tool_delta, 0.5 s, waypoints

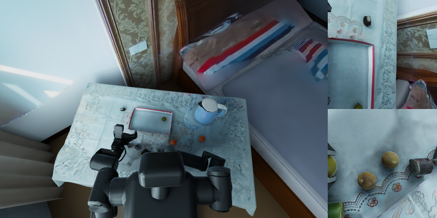R -83 1198 145, -26 94 21, 62 0 79, 31. L -243 1022 325, 12 62 78, 99 -1 -15, 107. Camera 1221, -1 91 42, 100 1 0

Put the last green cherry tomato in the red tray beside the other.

R553564439493501522490
